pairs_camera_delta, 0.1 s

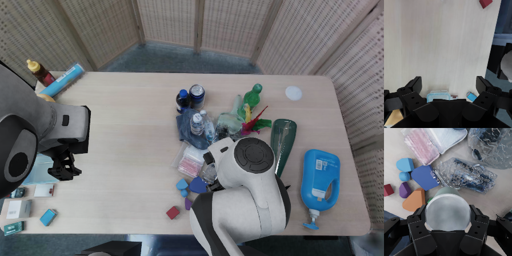R 101 171 698, -2 38 93, 89 -42 19, 64. L -283 64 565, -2 39 92, 10 92 -39, 85. Camera 854, 2 -36 -93

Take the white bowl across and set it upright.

R: position x=-67 y=-27 z=-19 rotation rx=+7.4 ry=-5.0 rz=-2.1 grip=-40 | L: position x=+10 y=-13 z=+7 rotation rx=-3.9 ry=-11.9 rz=-16.8
